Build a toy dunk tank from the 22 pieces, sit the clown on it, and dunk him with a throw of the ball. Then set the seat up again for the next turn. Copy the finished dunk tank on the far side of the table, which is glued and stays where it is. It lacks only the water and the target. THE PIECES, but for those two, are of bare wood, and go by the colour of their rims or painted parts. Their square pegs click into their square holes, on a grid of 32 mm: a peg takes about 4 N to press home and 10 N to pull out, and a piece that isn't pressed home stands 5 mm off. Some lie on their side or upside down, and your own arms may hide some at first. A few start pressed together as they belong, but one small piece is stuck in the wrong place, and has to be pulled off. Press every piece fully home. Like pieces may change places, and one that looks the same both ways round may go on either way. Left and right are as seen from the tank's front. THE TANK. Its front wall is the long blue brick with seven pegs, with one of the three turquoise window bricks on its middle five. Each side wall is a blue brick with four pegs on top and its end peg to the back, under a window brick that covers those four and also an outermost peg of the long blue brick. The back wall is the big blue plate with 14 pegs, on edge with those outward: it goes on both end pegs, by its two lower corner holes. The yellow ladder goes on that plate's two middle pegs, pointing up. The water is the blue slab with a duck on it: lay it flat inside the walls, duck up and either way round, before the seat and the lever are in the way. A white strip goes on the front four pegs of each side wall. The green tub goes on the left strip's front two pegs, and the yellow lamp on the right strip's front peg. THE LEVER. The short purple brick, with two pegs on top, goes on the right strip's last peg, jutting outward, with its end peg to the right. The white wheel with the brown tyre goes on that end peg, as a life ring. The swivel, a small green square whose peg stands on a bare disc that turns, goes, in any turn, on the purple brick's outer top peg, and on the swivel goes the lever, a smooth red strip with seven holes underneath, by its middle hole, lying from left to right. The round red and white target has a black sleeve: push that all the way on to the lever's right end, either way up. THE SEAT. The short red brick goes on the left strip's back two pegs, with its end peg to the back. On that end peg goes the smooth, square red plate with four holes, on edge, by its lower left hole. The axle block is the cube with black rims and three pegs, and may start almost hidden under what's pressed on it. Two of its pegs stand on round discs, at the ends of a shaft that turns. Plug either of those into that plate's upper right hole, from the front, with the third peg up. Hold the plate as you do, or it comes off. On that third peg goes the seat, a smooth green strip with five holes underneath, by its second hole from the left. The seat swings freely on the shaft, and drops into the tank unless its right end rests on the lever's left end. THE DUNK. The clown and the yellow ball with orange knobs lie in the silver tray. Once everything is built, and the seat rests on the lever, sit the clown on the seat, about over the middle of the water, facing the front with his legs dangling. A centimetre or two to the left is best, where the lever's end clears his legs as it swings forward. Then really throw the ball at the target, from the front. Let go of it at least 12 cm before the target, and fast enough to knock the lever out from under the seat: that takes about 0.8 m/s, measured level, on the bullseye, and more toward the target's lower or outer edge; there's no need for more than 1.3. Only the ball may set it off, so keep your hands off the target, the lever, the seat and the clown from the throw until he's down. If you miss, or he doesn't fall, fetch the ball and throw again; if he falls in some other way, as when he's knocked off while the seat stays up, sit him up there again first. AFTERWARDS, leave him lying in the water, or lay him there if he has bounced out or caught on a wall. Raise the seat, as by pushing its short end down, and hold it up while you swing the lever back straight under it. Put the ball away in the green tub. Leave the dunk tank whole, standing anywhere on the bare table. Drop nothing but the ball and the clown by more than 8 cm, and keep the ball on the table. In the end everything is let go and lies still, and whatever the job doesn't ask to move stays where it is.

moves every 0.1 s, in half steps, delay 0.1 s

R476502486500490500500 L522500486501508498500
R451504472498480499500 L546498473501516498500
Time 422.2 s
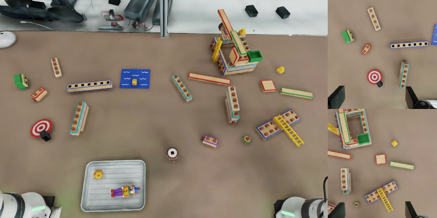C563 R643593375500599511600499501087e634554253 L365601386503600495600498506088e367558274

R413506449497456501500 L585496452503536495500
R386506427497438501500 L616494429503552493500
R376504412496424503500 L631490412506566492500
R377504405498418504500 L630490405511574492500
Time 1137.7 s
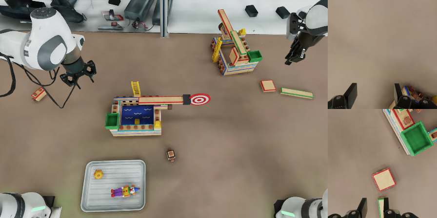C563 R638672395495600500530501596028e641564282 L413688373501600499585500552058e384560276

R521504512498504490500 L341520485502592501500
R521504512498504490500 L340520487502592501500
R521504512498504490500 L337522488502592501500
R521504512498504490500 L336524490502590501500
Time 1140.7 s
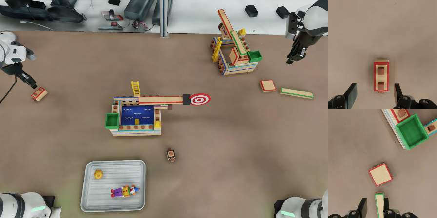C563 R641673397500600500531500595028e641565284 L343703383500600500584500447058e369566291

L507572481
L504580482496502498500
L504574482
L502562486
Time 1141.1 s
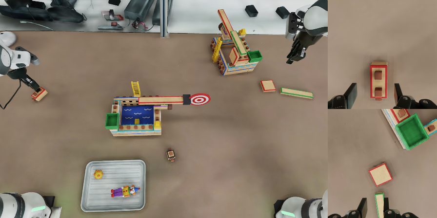C563 R641673397500600500531500595028e641565284 L344712382501600500584499446058e369569295

L503548493
L504536495
L504528497
L503520499
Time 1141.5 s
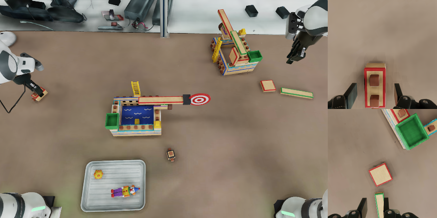C563 R641673397500600500531500595028e641565284 L344719381501600499584499446058e369572299

L503520499
L503520499
L503524499
L503524499
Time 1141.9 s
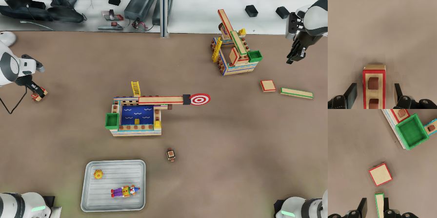C563 R641673397500600500531500595028e641565284 L344721381501600499584499446058e369574301

L501518498
L501512498
L503508499
L503504499
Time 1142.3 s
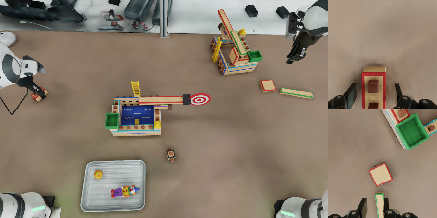C563 R641673397500600500531500595028e641565284 L344723381501600499584499446058e369575302

L504504497
L504504497
L504504497
L504504497
L504506497
L504506497
L502504496
L502504496
L502504496
L502504496500500500460
L502504496500500500460
L502504496500500500460
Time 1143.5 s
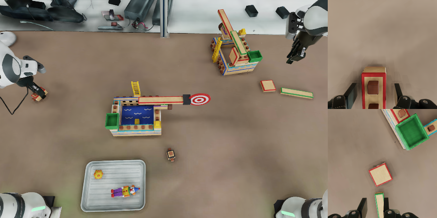C563 R641673397500600500531500595028e641565284 L344723381501600499584499446051e369575302

L502504496500500500460
L502504496500500500468
L502504496500500500468
L502504496500500500468
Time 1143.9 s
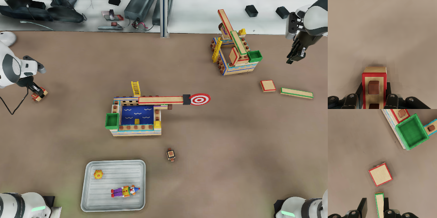C563 R641673397500600500531500595028e641565284 L344724381501600499584499446032e369575302

L502504496
L502504496
L502504496
L502504496
L502504496
L502504496
L502476496
L502450496
L537422489500516500490
L570396478500530500490
L609392462500554500490
L633400444500570500490
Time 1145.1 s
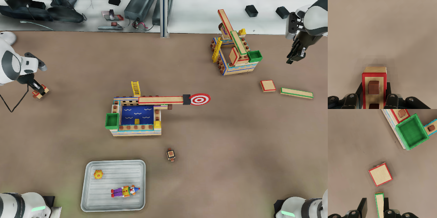C563 R641673397500600500531500595028e641565284 L349718383501600500579499439032e370572298

L633418431499582502490
L623430428496586503490
L606438431498586504490
L597442438498586504490
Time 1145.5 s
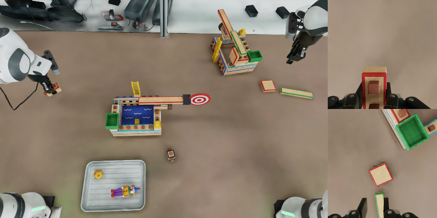C563 R641673397500600500531500595028e641565284 L371709378502600500549499413032e374565289

L589444443498588504490
L587446444497588505490
L583446447499588506490
L581446448499588506490
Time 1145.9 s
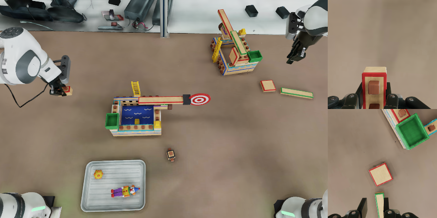C563 R641673397500600500531500595028e641565284 L387704373503600500506499400032e376562283

L581446448500588504490
L578446449501588507490
L575446450501588507490
L575446450501588507490
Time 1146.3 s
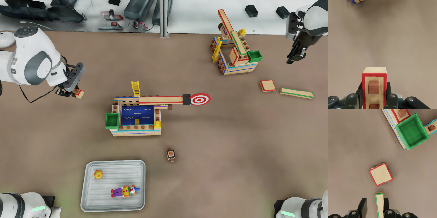C563 R641673397500600500531500595028e641565284 L403700369503600499461500408032e378560279

L577446451501588507490
L578444453501588507490
L584444454503586508490
L589442458503586508490
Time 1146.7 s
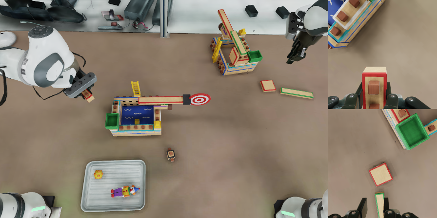C563 R641673397500600500531500595028e641565284 L418696363503600499424502435032e380559275

L599440461503588508490
L605438462503588508490
L604456464502576510490
L599478465502564510490
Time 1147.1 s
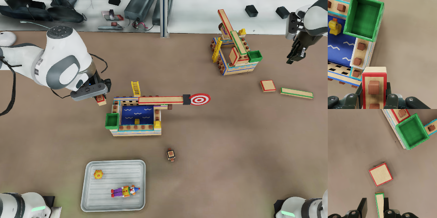C563 R641673397500600500531500595028e641565284 L437690357504600498404503474032e383558272

L560516478502542510490
L524552492502524510490
L496562505502510510490
L488560512503506508490
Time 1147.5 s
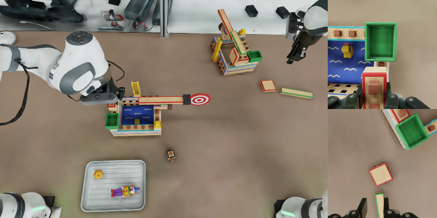C563 R641673397500600500531500595028e641565284 L448692351503600498400502495032e386559273

L486536511503504508490
L486514511504504506490
L485496513505502507490
L484488515505502507490
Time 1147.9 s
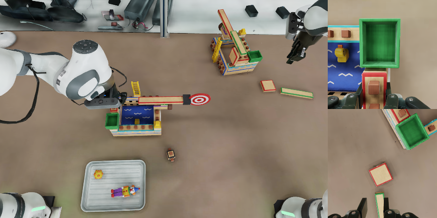C563 R641673397500600500531500595028e641565284 L449700351502600497400502496032e388562278

L483486512505502507490
L483486512505502507490
L483486512505502507490
L483486512505502507490
L483486512505502507490
L487486509504500506490
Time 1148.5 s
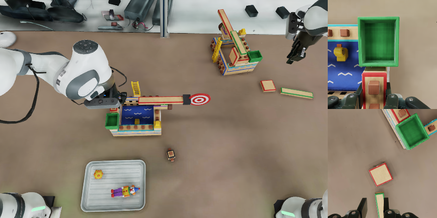C563 R641673397500600500531500595028e641565284 L448700352501600498400501497032e388562278

L491488505
L495490497
L496490494
L496490494
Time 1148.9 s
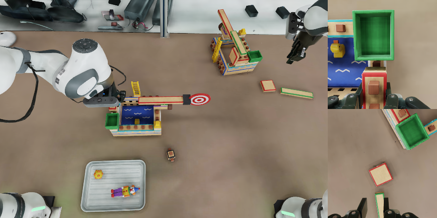C563 R641673397500600500531500595028e641565284 L447699353501600499400501498032e388562278

L496490494
L496490494
L496490494
L496492494
L498492495
L497496496
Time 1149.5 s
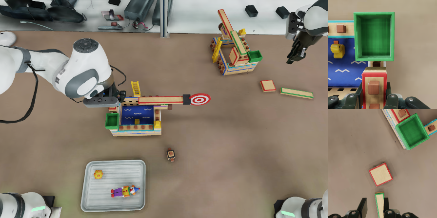C563 R641673397500600500531500595028e641565284 L447698353500600499400500497032e388562278

L496498498
L496500498
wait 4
L501506494
L502510492
L502514487503500499490
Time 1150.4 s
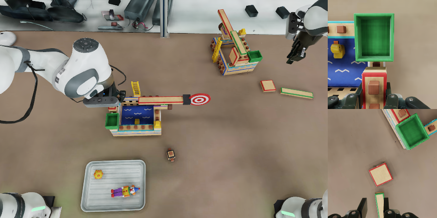C563 R641673397500600500531500595028e641565284 L447698353499600499400499496032e388561277

L502516487
L501518485
L500518482
L501516485
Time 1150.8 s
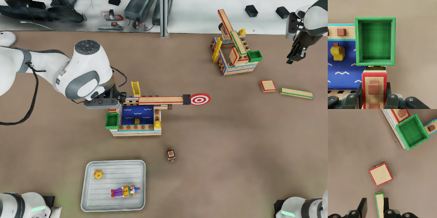C563 R641673397500600500531500595028e641565284 L447699351498600499400498496032e388561277

L500512487
L500510491
L500508496
L500506496
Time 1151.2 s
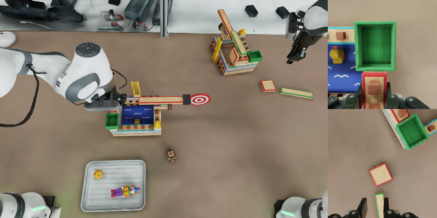C563 R641673397500600500531500595028e641565284 L447700350498600499400498496032e389561277

L500506496
L500506496
L500506496
L500506496
L498506495
L497504496
hold
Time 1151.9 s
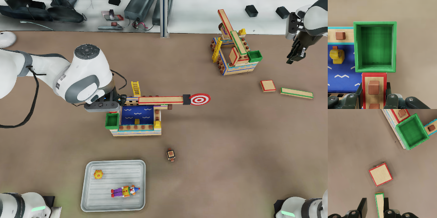C563 R641673397500600500531500595028e641565284 L448701350499600500400499496032e389561277

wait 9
L499504497
L499508497
L497512496500498500490
L498516495
